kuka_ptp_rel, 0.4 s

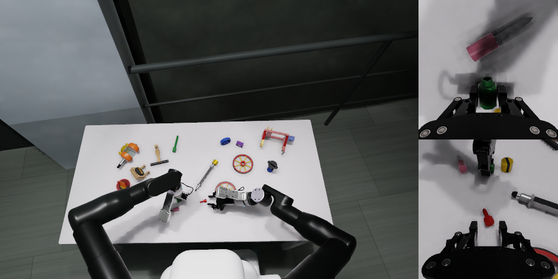R joints 41 47 -75 -93 34 6 28, 372 -29 33, 16 81 -57, 98 -18 1, 28. L joints -83 35 109 -90 38 -48 -55, 399 122 18, 1 0 -100, 38 93 0, 24. Camera 50 -2 1277, 46 -3 -89, -6 -100 0

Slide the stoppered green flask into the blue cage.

R: GRIP(28.4)
L: PTP_REL {A1 -1.20, A2 -0.33, A3 1.49, A4 0.13, A5 -0.43, A6 0.40, A7 1.15}
L: GRIP(3.5)
